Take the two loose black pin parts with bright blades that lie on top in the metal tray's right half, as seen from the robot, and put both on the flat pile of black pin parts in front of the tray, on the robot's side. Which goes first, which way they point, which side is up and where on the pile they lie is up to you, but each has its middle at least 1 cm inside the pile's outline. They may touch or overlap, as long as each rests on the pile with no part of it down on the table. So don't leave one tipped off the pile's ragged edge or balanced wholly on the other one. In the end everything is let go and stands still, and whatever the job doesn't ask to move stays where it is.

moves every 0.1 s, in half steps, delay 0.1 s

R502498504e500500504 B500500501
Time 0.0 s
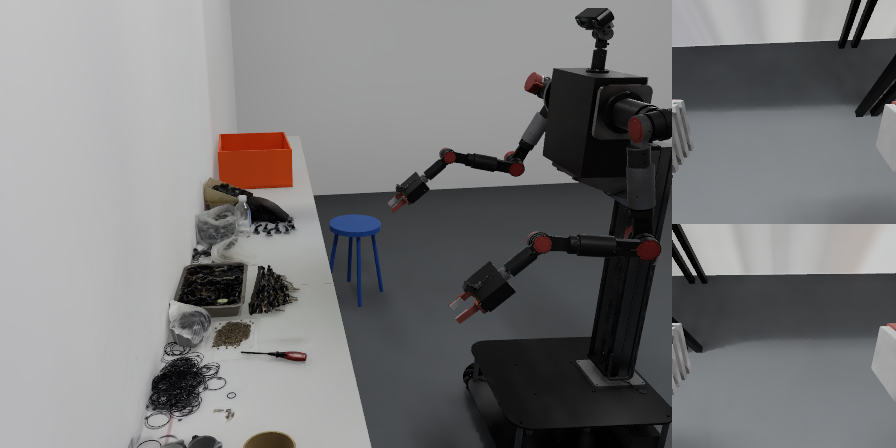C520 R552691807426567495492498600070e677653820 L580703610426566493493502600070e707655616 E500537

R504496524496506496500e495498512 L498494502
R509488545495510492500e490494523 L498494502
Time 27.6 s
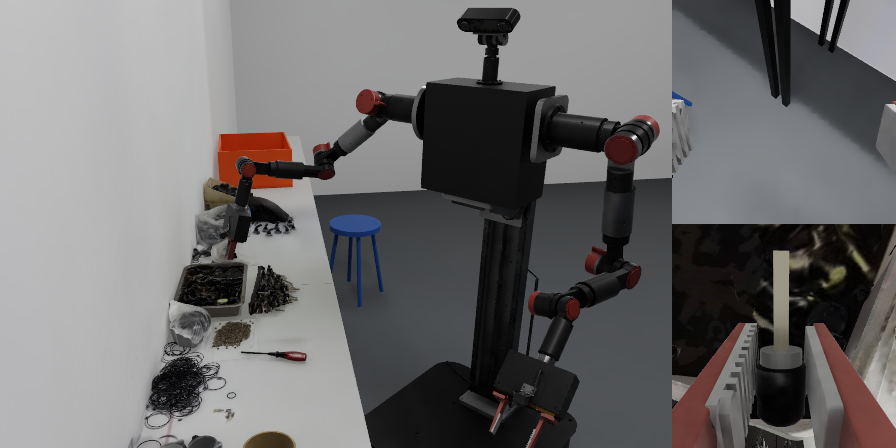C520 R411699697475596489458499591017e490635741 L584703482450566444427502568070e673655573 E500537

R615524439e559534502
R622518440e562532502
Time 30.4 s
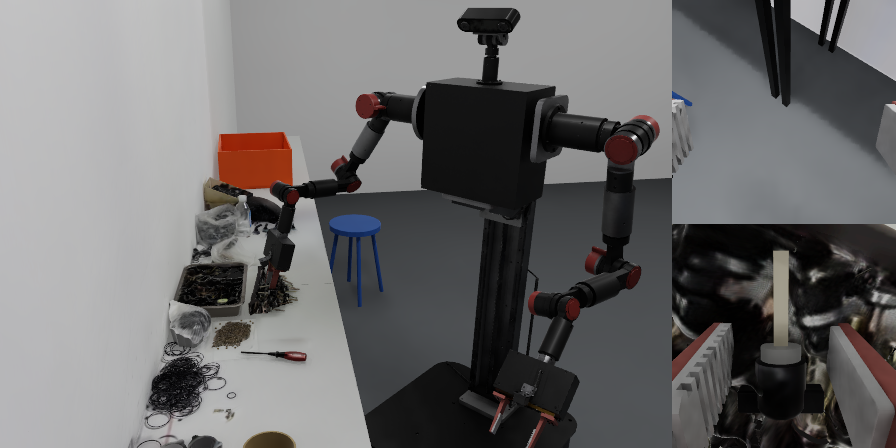C520 R445715679475596489459500591035e510645740 L584703482450566444427502568070e673655573 E500537

hold
R500496500
R500490500
R500484500
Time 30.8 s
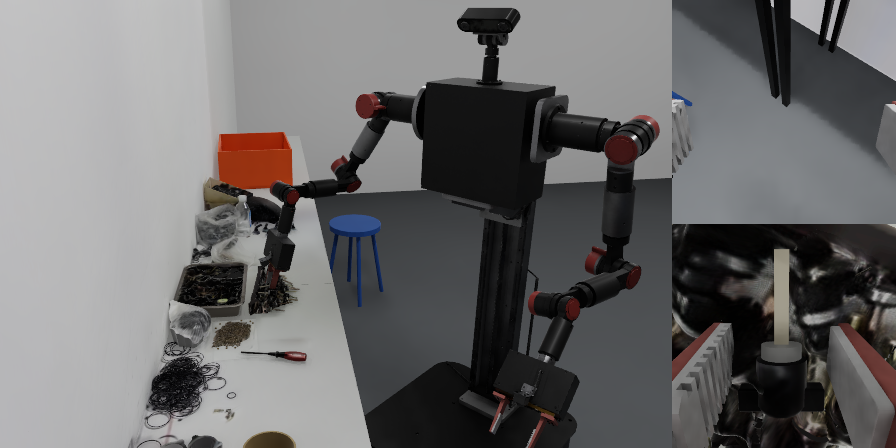C520 R445715679475596489459500591035e510645740 L584703482450566444427502568070e673655573 E500537

R500480500
R500476500
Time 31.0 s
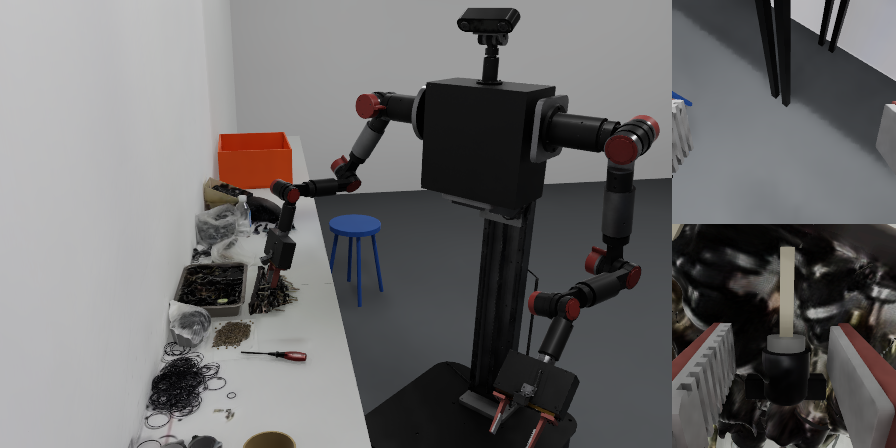C520 R445713679476596489458499591035e510645740 L584703482450566444427502568070e673655573 E500537

R500474500
R500474494500500500507
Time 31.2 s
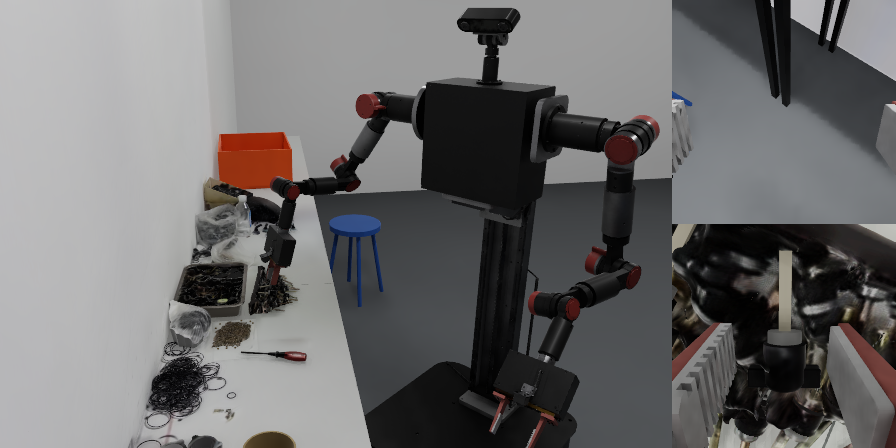C520 R446711680476597490458499591035e510644741 L584703482450566444427502568070e673655573 E500537

R500474489500500500507
R499474487500500500510
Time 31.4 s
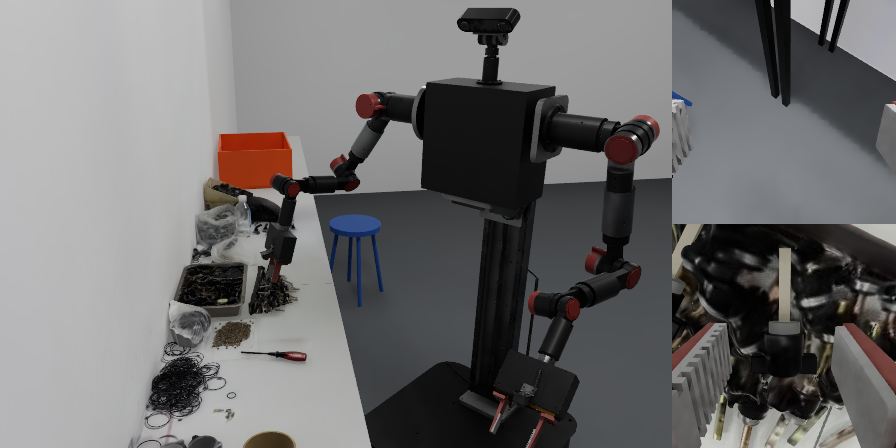C520 R446709679476597490458499591040e509644740 L584703482450566444427502568070e673655573 E500537

R500474489500500500507
R500474489500500500510
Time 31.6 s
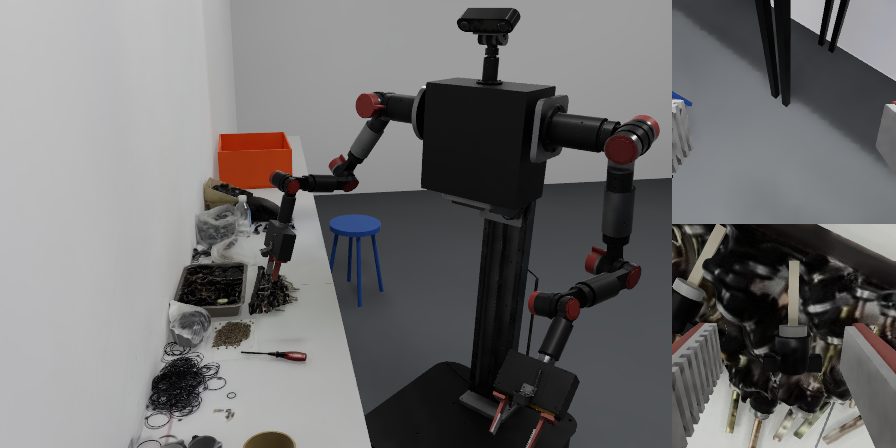C520 R446706678476597490458499591047e508644740 L584703482450566444427502568070e673655573 E500537

R500474489500500500507
R499474487500500500510
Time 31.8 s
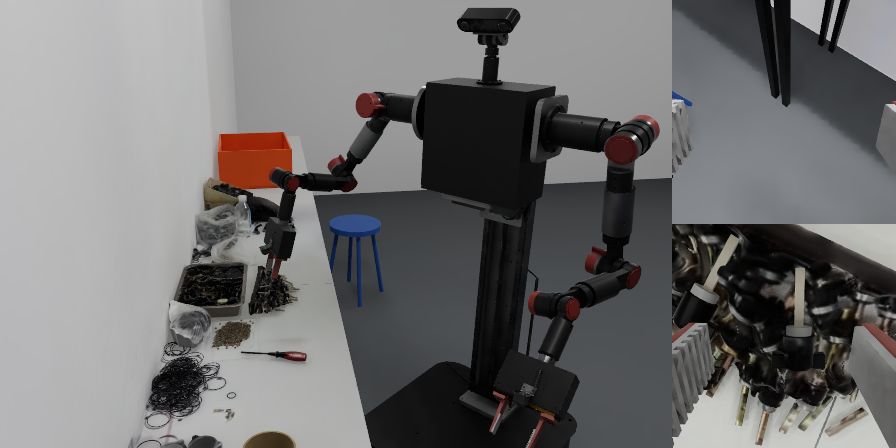C520 R446703677476597490458499591054e507644739 L584703482450566444427502568070e673655573 E500537

R499476487500500500507
R500476489500500500510
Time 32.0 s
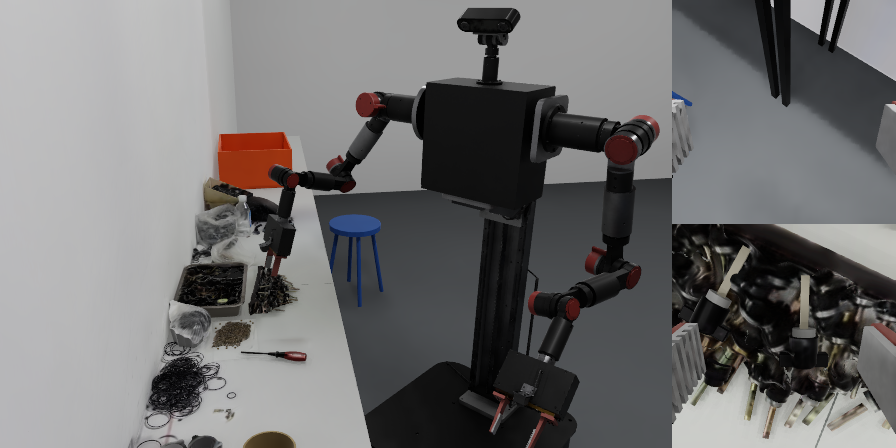C520 R446700676476597490459499591061e505644737 L584703482450566444427502568070e673655573 E500537

R500476489500500500507
R499486493
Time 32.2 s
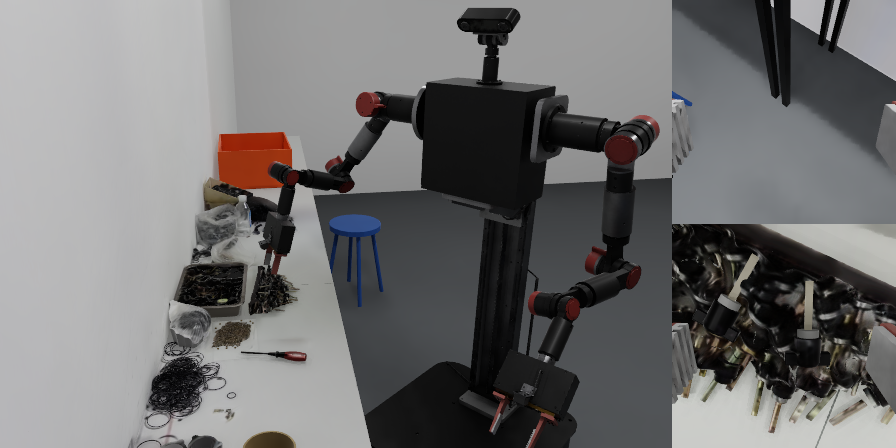C520 R446698675476597490459499591067e504644736 L584703482450566444427502568070e673655573 E500537

R500496497
hold
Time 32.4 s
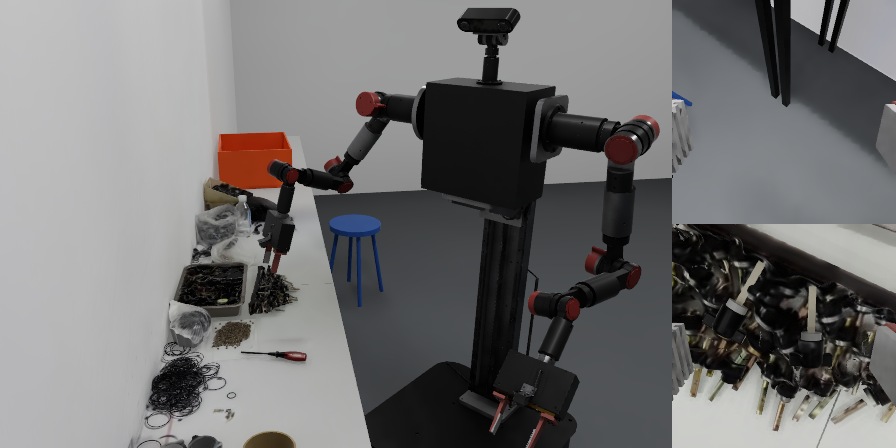C520 R445697674476597490459499591069e503644736 L584703482450566444427502568070e673655573 E500537

hold
hold
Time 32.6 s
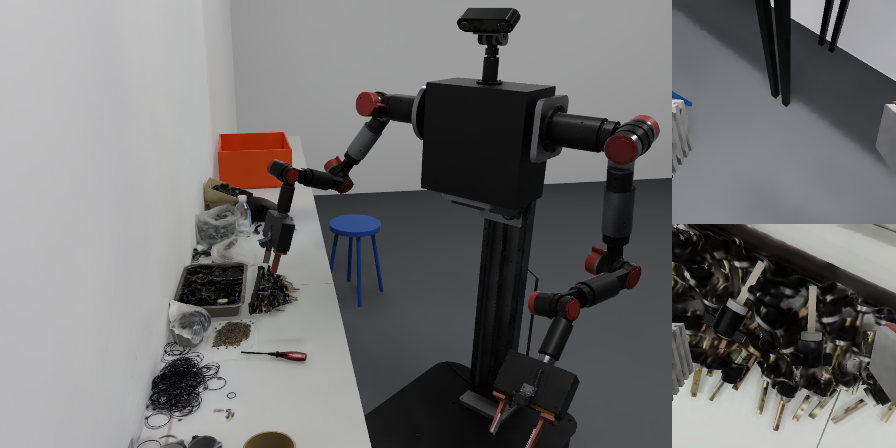C520 R446697674476597490459499591069e503644736 L584703482450566444427502568070e673655573 E500537

hold
hold
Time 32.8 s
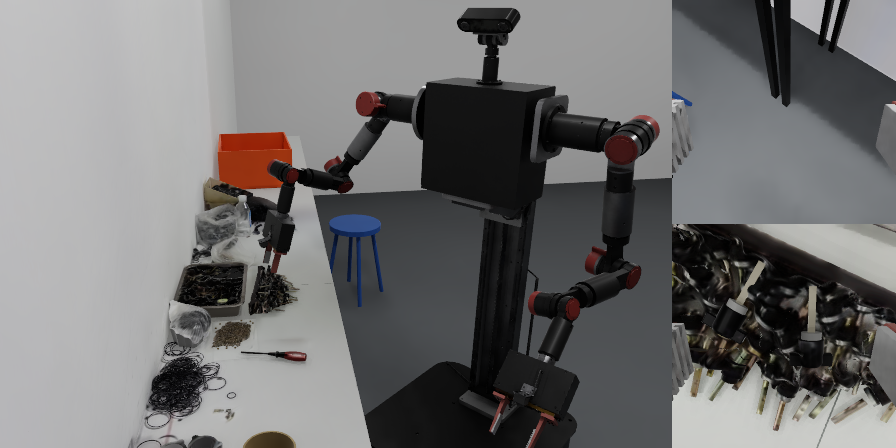C520 R446697674476597490459499591069e503644736 L584703482450566444427502568070e673655573 E500537

hold
hold
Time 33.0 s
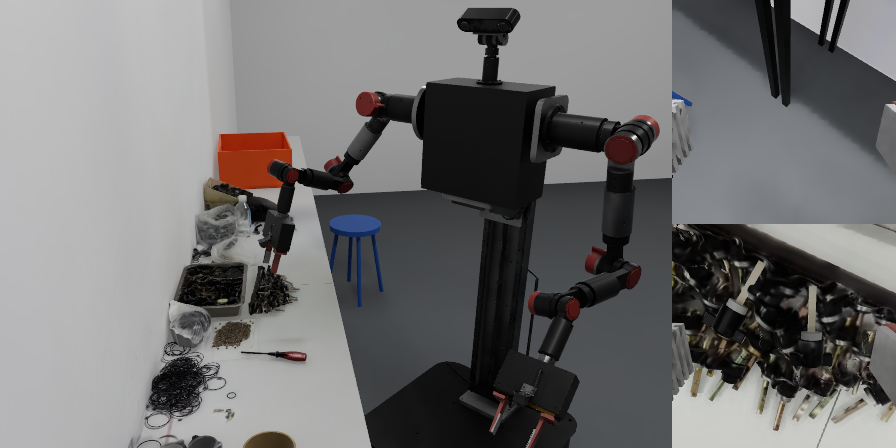C520 R446697674476597490459499591069e503644736 L584703482450566444427502568070e673655573 E500537

hold
hold
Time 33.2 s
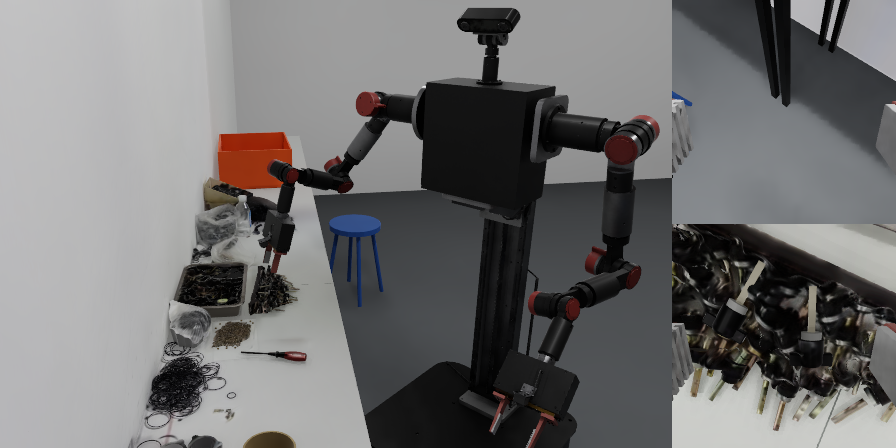C520 R446697674476597490459499591069e503644736 L584703482450566444427502568070e673655573 E500537

hold
hold
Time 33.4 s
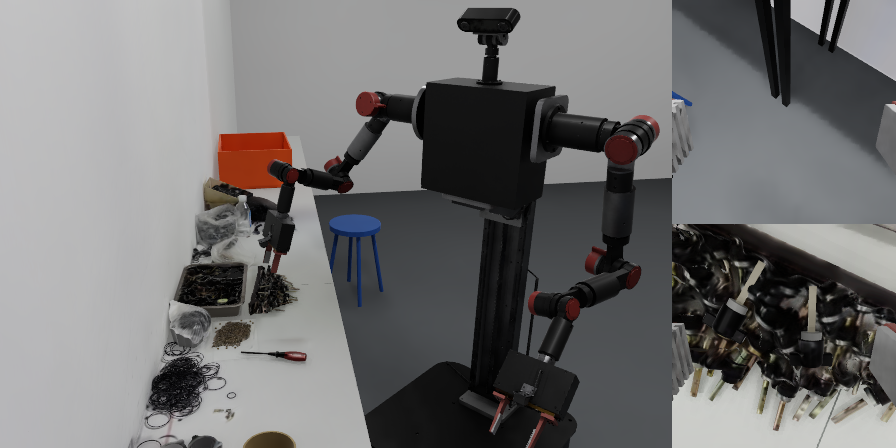C520 R446697674476597490459499591069e503644736 L584703482450566444427502568070e673655573 E500537

hold
hold
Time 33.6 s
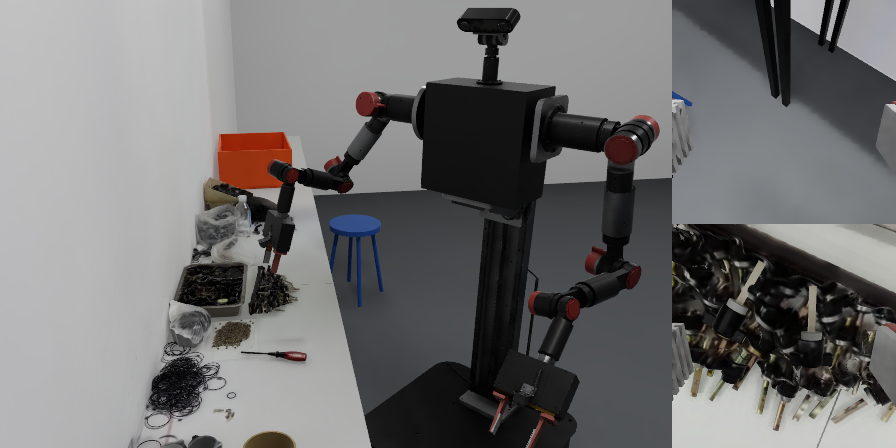C520 R446697674476597490459499591069e503644736 L584703482450566444427502568070e673655573 E500537

done
